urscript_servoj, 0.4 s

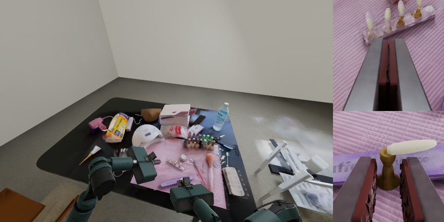R joints 130 -83 -10 118 -14 -96 -84, 376 -70 45, 68 27 -68, 18 -96 -20, 11. L joints -90 -107 147 -128 9 90 12, 448 39 111, 39 -63 -67, -86 -51 -2, 0. Base. Camera 156 0 654, 79 -1 -61, -1 -100 0
servoj([2.2758, -1.4548, -0.1684, 2.0529, -0.2360, -1.6836, -1.4741]) # right
rq_move(224) # right
servoj([-1.5681, -1.8614, 2.5708, -2.2327, 0.1558, 1.5670, 0.2145]) # left
rq_move(255) # left
set_base([0.000, 0.000, 0.0000])

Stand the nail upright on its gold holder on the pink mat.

servoj([2.2717, -1.3275, -0.4526, 2.0319, -0.6631, -1.5939, -1.4368]) # right
rq_move(255) # right
set_base([0.000, 0.000, -0.0003])
